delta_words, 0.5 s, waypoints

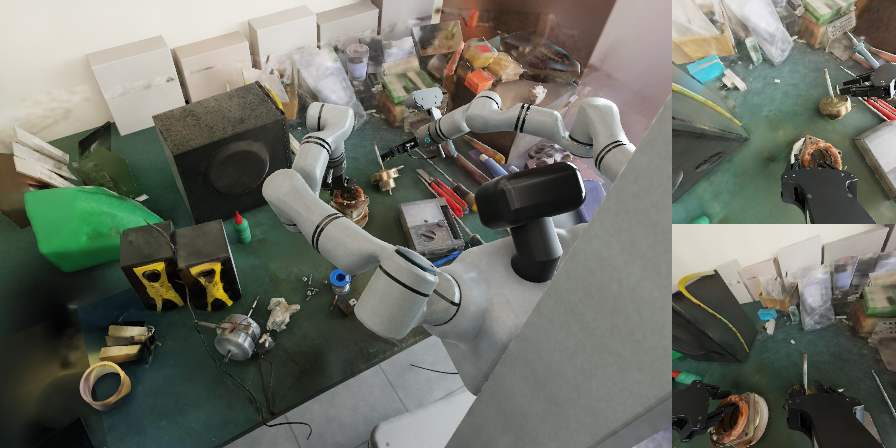R 145 918 966, -54 76 36, 76 26 60, 26. L 7 926 843, 8 96 28, 97 -1 -23, 27. Camera 1015, 0 78 62, 100 0 0

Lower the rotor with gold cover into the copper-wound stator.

R right 0 open 1 L up 12 near 1 tipaway 0 open 1
